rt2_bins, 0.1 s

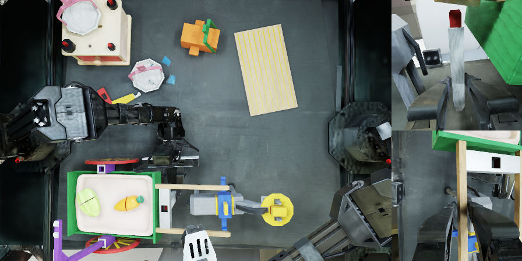R -219 18 172, 29 29 -91, 94 11 33, 12. L -159 71 59, -100 -2 0, -2 100 -8, 16. Camera -3 0 852, 3 1 -100, 0 -100 -1

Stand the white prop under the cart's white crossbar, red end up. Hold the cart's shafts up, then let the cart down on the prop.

0 128 128 128 128 128 128 253 128 128 128 128 128 128 255
